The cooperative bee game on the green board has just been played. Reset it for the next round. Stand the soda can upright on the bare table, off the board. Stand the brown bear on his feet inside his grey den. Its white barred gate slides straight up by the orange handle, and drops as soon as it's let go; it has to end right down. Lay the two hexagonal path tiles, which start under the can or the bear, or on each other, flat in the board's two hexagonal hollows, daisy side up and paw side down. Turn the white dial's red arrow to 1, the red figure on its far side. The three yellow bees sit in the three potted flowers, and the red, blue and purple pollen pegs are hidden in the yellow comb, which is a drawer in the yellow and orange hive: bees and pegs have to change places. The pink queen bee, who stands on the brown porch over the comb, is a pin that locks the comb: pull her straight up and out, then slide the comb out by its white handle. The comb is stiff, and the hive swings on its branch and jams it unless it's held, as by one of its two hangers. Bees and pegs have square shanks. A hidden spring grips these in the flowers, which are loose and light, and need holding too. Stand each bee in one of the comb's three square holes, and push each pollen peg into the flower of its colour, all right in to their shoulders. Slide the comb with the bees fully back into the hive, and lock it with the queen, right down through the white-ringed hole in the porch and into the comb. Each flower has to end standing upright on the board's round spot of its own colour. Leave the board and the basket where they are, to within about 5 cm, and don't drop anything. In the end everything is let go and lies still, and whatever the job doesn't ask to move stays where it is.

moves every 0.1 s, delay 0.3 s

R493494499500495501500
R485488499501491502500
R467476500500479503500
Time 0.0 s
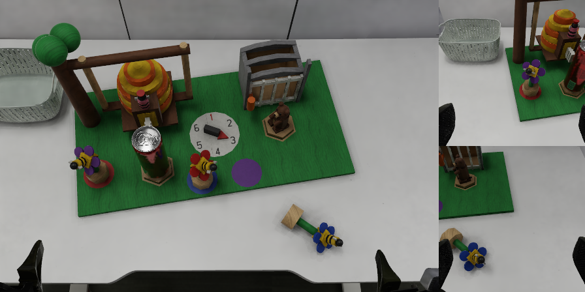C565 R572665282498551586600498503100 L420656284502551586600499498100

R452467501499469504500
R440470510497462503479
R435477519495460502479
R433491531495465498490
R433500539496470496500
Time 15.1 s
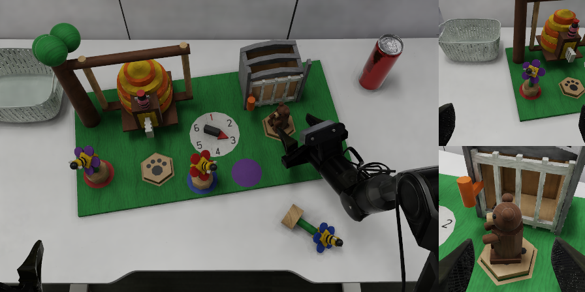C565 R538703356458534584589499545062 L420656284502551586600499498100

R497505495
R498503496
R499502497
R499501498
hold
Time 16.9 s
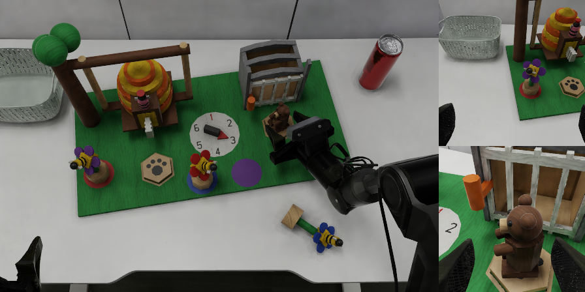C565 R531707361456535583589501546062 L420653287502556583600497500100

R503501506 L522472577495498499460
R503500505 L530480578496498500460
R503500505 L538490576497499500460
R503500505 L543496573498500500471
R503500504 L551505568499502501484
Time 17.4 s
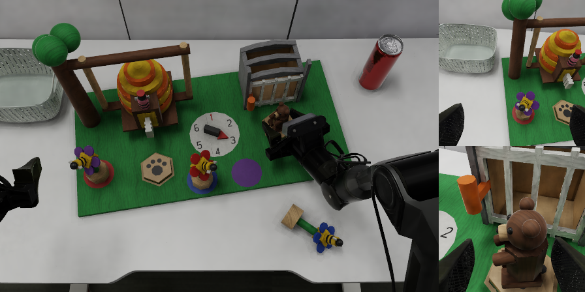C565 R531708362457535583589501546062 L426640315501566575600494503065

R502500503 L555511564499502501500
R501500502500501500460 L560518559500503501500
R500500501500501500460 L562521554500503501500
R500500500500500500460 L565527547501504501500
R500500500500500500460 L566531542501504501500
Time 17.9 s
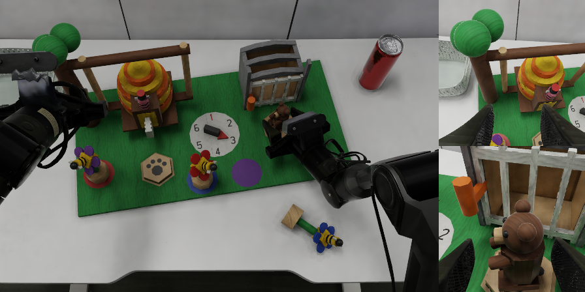C565 R531708364458535584590501544047 L447645343500570571600497502036

R500498500500500500460 L568535536501505500500
R500495499500500500460 L569538531501505500500
R500489499 L569542524501506500500
R500482500 L568545519501506500500
R504474499 L567549513501506500500
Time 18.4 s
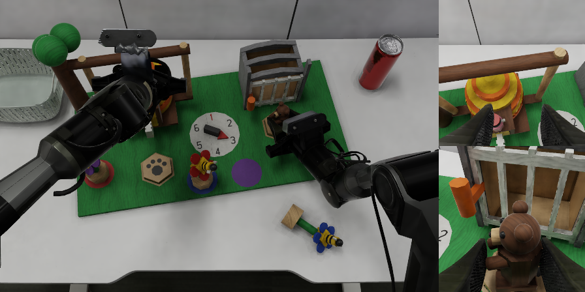C565 R531708364459535584590501544041 L472658358503571570600499497036

R508469498502500500490 L566550509501506500500
R525468494502502499490 L562551504501507500500
R540470491502503498490 L559550500501507500500
R552474489502504497490 L545539498501505499500
R556476487502505497490 L534528497501504499500
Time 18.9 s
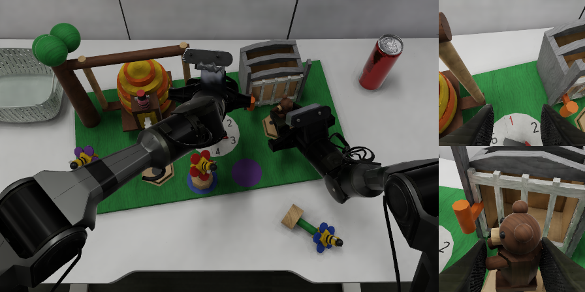C565 R534699364460535585591501542041 L501683364508572569599501488036

R545481488502503498490 L519512499
R532486489501502498490 L510502501
R515492492 L505497501
R505495494 L504497501
R500497496 L504497501
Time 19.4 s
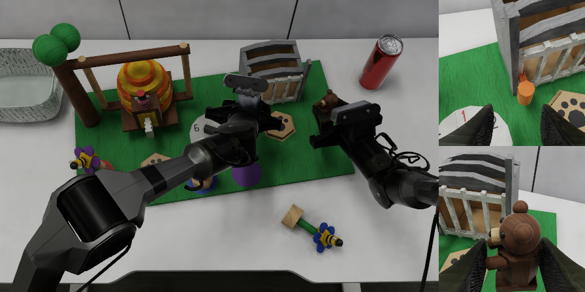C565 R556691361469535588594497534041 L513696362511573568598501483036

R498497496 L504498501
R499497496 L502499500
R499497496
R499498497
R499498499
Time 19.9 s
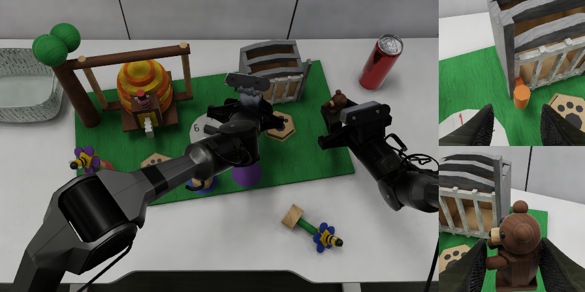C565 R557690360469535588594497535041 L514695362512572569598501482036

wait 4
L501503502
L501505504
L503510510
L504513515
L503515518500500499500
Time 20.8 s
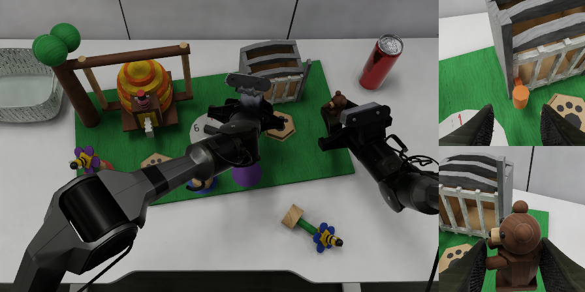C565 R557689359468535588593497535041 L514696362512572568598501482036

L502516519
L500513516
L500509512500500499500
L499504508
L499500505
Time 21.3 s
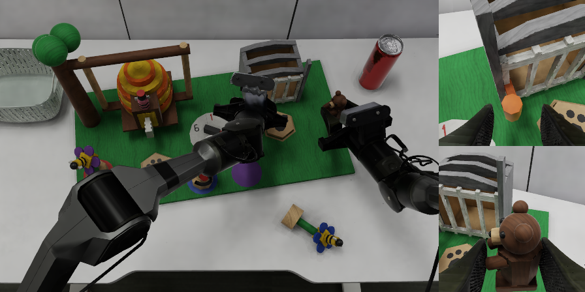C565 R557689359468535588593497535041 L517702368513572569598500481036

L499499503
L498499503
L497499503
L498499503
L498499502
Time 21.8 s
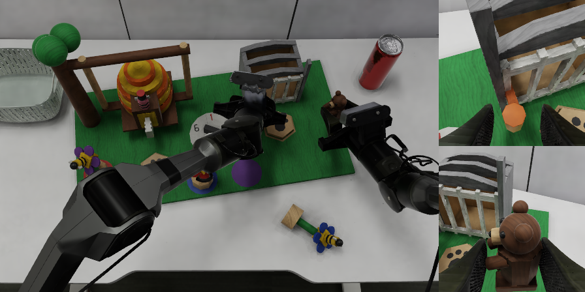C565 R557689359468535588593497535041 L517703369514572569598499481036

hold
L499500501499500500464
L500500500499500500464
L500500500500500500480
L501500500500500500484
L500500500500500500484
L500499500500500500484
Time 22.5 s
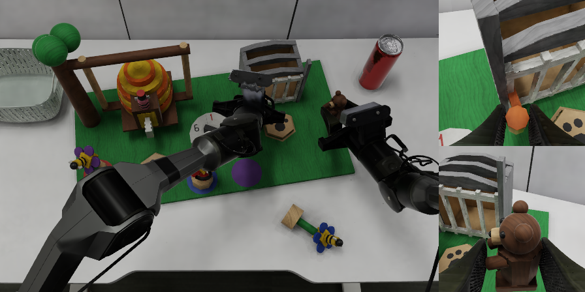C565 R557689359468535588593497535041 L517703370513572568598499481017

L500497500
L500495500
L500487500
L500479501
L499469501
L499460501
R493505503501500501490 L499455501
R485509506 L499454501
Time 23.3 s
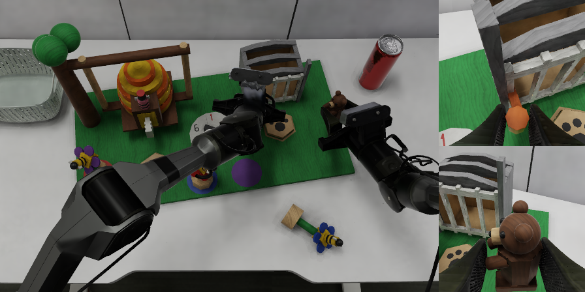C565 R557689359468535588593497535041 L516700370513573567598500481017

R469520513501500502490 L499454500
R457528519502500503490 L499455500
R450532523503501503490 L499463501
R449532524504502503490 L499471501
R460525520503502502490 L500480501
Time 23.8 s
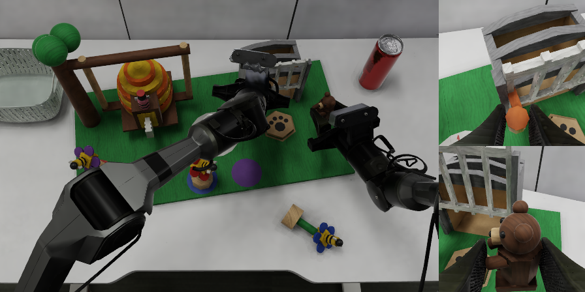C565 R548695362466534588593500537041 L517686370512573567598500482017

R471519515502502501490 L500487500
R485510510 L500489501
R495505506 L500491501
R500502504 L500491501
R500501503 L501490501
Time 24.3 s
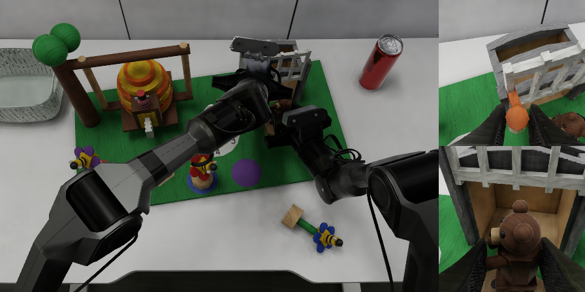C565 R532706368465531589593502536041 L517681370512574567598500482017

R499501503 L500491501
R500501503 L500492501
R499501502 L500494501
L500495501
L500497500
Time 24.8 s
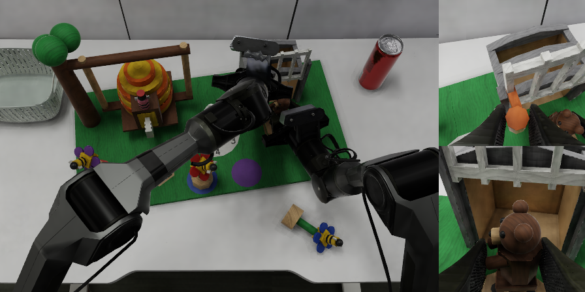C565 R532706369466530589594502535041 L517680370513573567598500482017

hold
hold
hold
hold
hold
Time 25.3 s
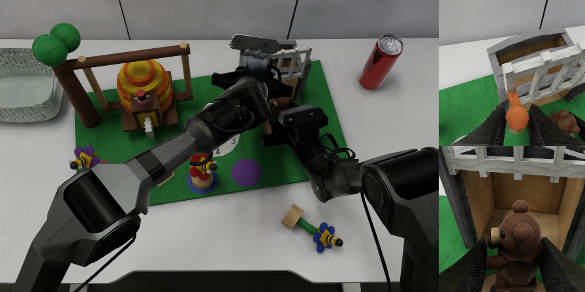C565 R531706369466530589594501535041 L517679370513573567598499481017

R500500502
R499500504501500500490
R497502510
R495503514502500500490
R494504518
R493506519
R493506519
R494508518
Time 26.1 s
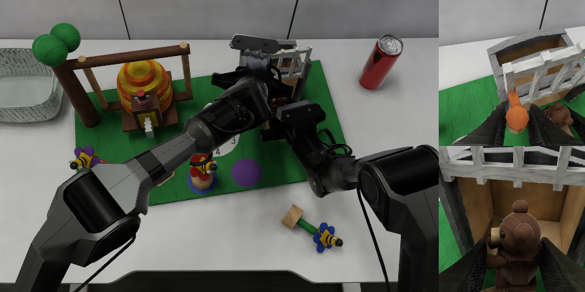C565 R530706374466527590594500535041 L517679370513573567598499481017

R495508516
R495507515
R496506513
R496506513
R497506510
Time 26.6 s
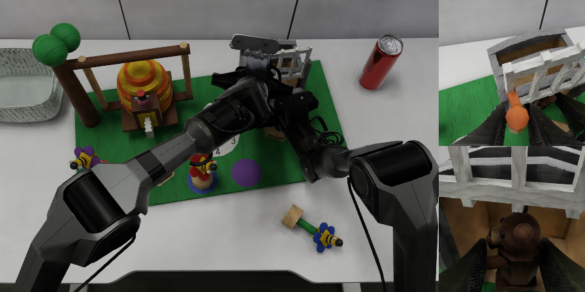C565 R527707382466526590594500535041 L517679370513573567598499481017

R498505507
R499505503
R500504501
R501504500
R501504499
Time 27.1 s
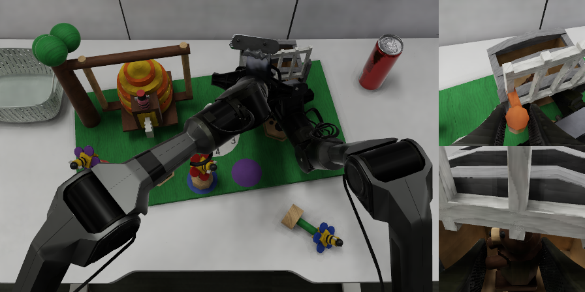C565 R526708386466526590594500535041 L517679370513573567598499481017

R501505499
R501507499
R501507500
R501507500
R501504500
R501503500
hold
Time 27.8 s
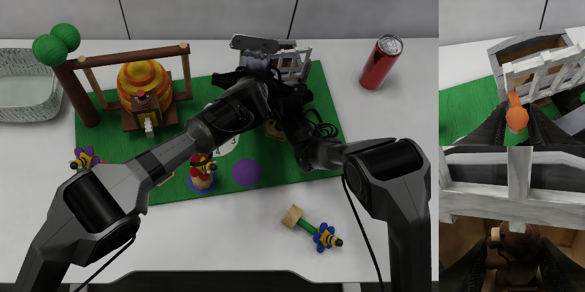C565 R526710386467528590594500535041 L517679370513573567598499481017

hold
R501501500499500500514
R501501500499500500514
R501501500499500500511
hold
hold
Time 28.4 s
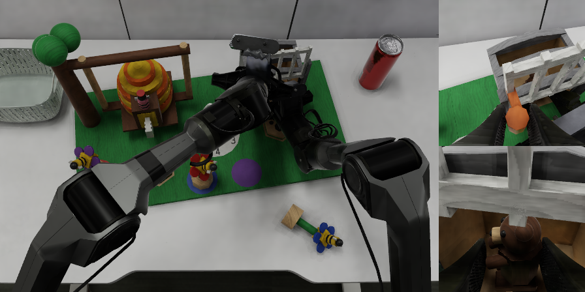C565 R526710386467528590594500535053 L517679370513573567598499481017

hold
R500500497
R501499494
R504497487
R507496480
R509494474
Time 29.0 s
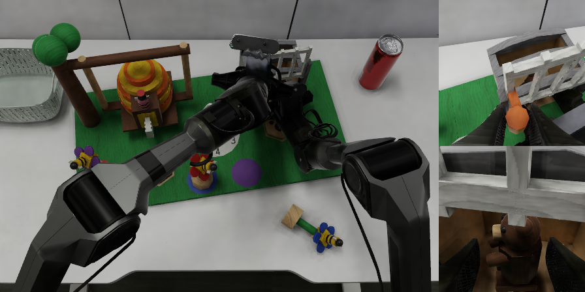C565 R526710386467528590594500535053 L517679370513573567598499481017

R510491472
R510489470
R510488470
R508490476
R507491482
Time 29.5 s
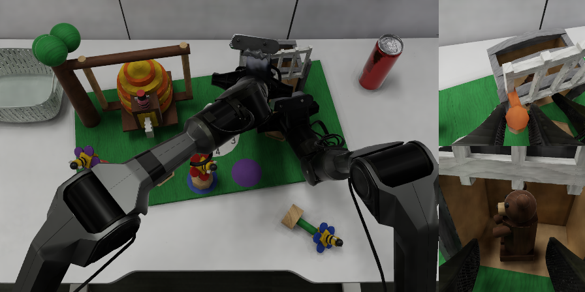C565 R529709376467530589594501535053 L517679370513573567598499481017

R513493486
R519493487501501500500
R533493482500502499500 L500504501
R544492478499503499500 L500509501
R540492479499503500500 L501520501
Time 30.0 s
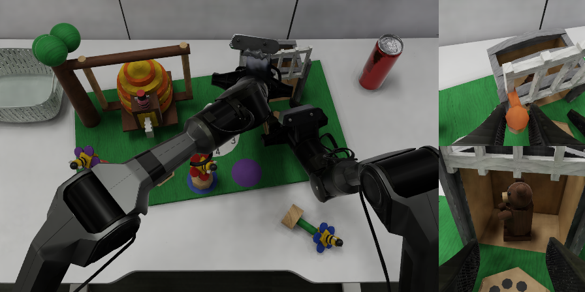C565 R533706369467530589594501535053 L517679370513573567598499481017

R531493482 L501530501
R516494489 L501538501
R506496493 L502543500
R501497496 L502543500
R500498496 L501541500
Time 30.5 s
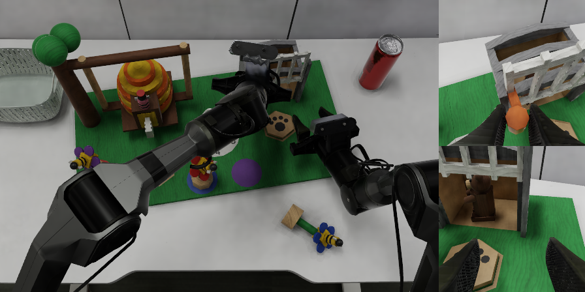C565 R548704362470532590595501531053 L517685370513572568598499481017

R501498497 L501535501
R501498497 L501530501
R501498498 L500521500
R500499499 L501516500
L500511500
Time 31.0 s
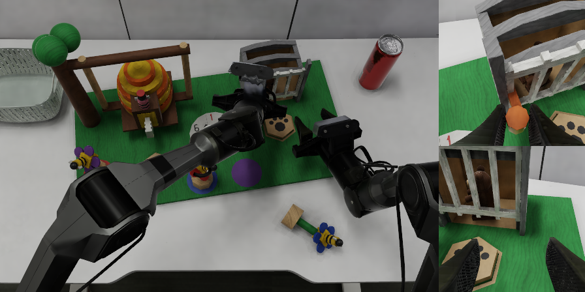C565 R548704361470531590595501532053 L517699370513572568598499481017

L500507500
L500505500
L500505500
L500505500
L500505500
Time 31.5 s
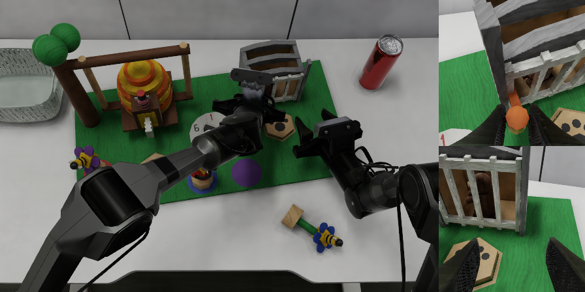C565 R548703361470531590595501532053 L517702370513572568598499481017

L500504500
L500503500
L500503500
L501502500
hold
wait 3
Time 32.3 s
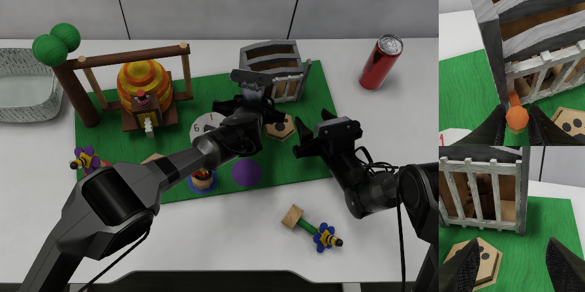C565 R548703361470531590595501532053 L516703370513572568598499481017

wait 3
L500499500501500500520
L500500500501500500520
L499500500501500500514
L496502500
L495503499
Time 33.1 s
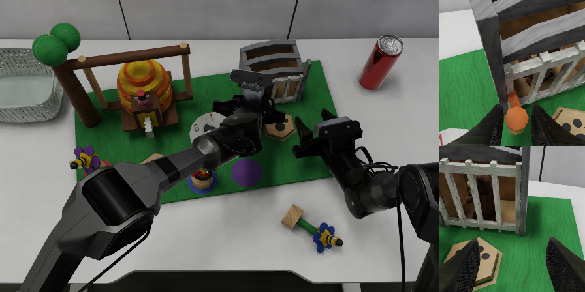C565 R548703361470531590595501532053 L517703370515571568598498481034

L496503498
L496500496
L496496493
L495487487
L496478482
